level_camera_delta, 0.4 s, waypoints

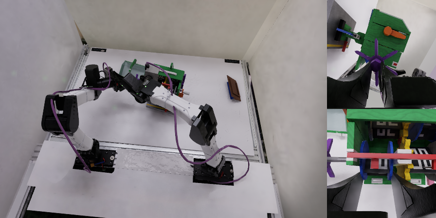R -43 727 490, 22 60 77, 96 -1 -27, 52. L -163 743 553, 86 25 45, 9 -94 34, 18. Camera 922, 2 88 47, 100 -2 0

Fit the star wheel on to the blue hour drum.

R498499500500500500459 L514500496501499499482
